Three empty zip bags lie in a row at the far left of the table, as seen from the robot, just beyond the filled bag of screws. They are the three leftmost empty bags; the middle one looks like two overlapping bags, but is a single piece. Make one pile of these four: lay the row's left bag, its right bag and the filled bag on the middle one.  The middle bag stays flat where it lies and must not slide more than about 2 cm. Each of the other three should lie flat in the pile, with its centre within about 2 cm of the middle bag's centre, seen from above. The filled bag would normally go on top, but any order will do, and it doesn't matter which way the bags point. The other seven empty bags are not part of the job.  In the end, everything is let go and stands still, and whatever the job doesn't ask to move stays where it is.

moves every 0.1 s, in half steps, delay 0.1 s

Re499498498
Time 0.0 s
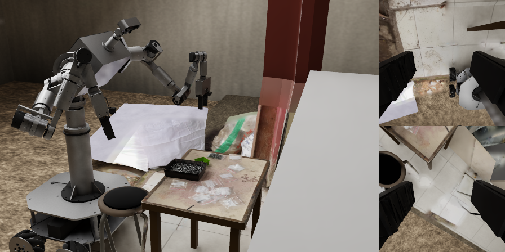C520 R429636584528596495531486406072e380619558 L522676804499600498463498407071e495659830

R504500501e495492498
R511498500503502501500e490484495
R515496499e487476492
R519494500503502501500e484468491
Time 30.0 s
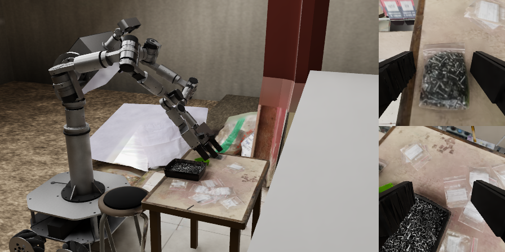C520 R521684649559581507513499401072e445571605 L540710711565572475464500407072e506638798

L500510500
L500506500500498500494
L500502500500498500494
L500500500500500500489
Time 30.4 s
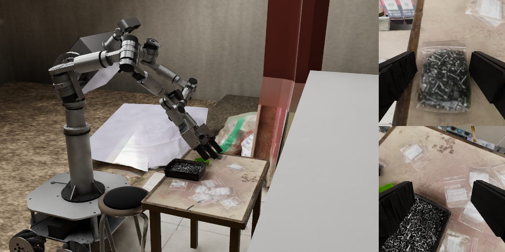C520 R521684649559581507513499401072e445571605 L540711711565572475465500406068e506639798

L500500500500500500489
L500500500500500500489
L500500500500500500489
L500500500500500500489
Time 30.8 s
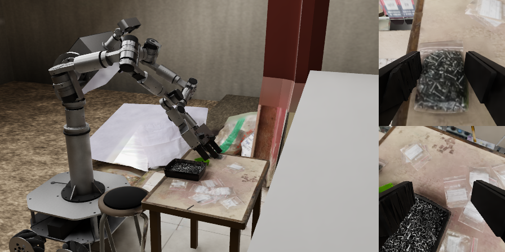C520 R521684649559581507513499401072e445571605 L540711711565572475465500406055e506639797

L500500500500500500489
L498502501501500502489
L500500500500500500494
L500500500500500500494
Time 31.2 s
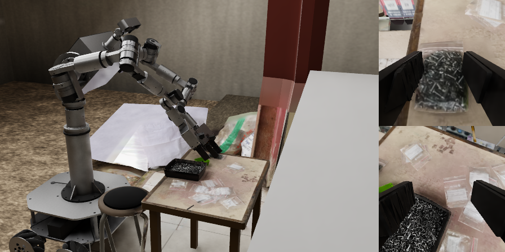C520 R521684649559581507513499401072e445571605 L540711711565572475465500406050e506638797

L500490500500500500494
L500476500500500500504
L500474500
L502472499
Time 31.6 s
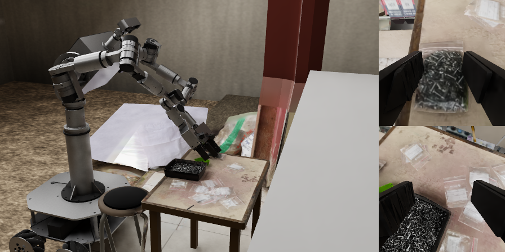C520 R521684649559581507513499401072e445571605 L539710711565572476465500406050e506638797

L500472500
L499472498
L501486497
hold
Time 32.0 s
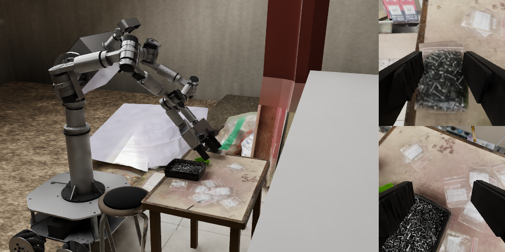C520 R521684649559581507513499401072e445571605 L540704711565572475465500406050e508636798

hold
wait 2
L502500495e499500498
L509502478503506501500e494502489
L520504455503514503500e491502480
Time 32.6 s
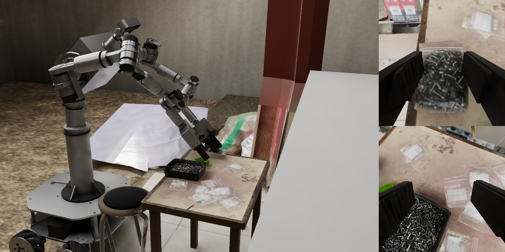C520 R521684649559581507513499401072e445571605 L540704711565572476465500406050e508635798

L526504437501516504500e485504471
L531504427501518504500e479506465
L536504423501522502500e477506459
L536502423499522503500e474504458
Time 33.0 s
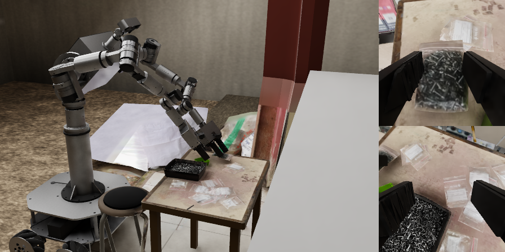C520 R521684649559581507513499401072e445571605 L546704698560574469453501412050e505636792

L538500429498522501500e472504457
L536500440497520499500e471504461
L532500452497516499500e473502465
L527500463497514497500e476502470
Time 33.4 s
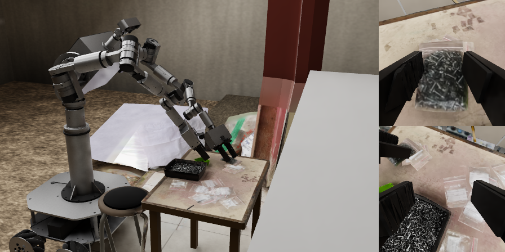C520 R521684649559581507513499401072e445571605 L555704681553573457437500423050e499637783

L521500475497510497500e482502479
L510502488e490500489
L502500495e496500495
hold
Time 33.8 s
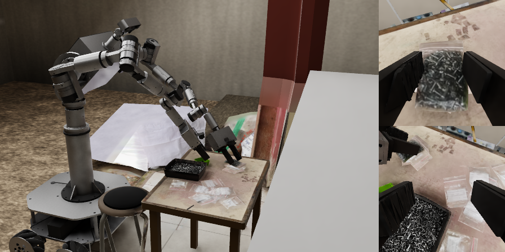C520 R521684649559581507513499401072e445571605 L559705676551572453432499426050e495637778

hold
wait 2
L500512500
L500522500
L501514502
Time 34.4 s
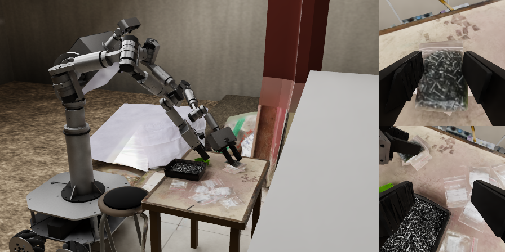C520 R521684649559581507513499401072e445571605 L559705676551572453433499426050e495637778

L500512500
L500516500
L500510500500502500514
L500502500500502500514
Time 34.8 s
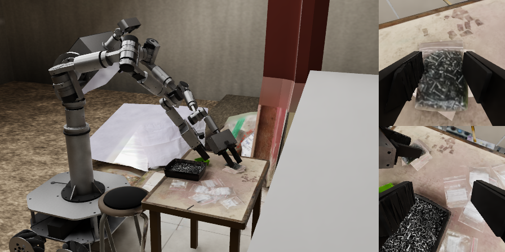C520 R521684649559581507513499401072e445571605 L559709676551572452432500427055e493638776

hold
hold
hold
hold
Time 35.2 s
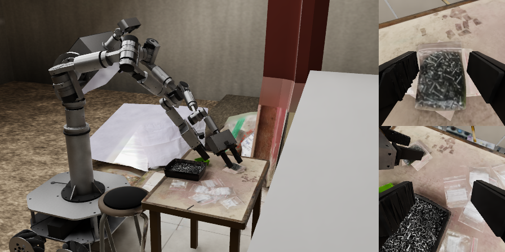C520 R521684649559581507513499401072e445571605 L559709676551572452432499427063e493638777

L500490500
L500478500
L500472500
L502472499
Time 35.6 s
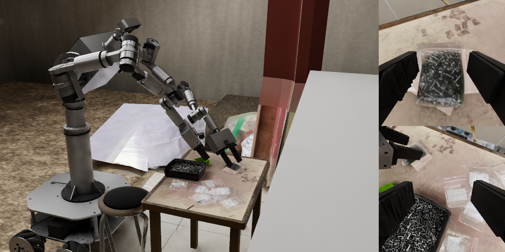C520 R521684649559581507513499401072e445571605 L558708676550572452431500427063e494638778

L502472499
L500472500
L502484499
L501496497
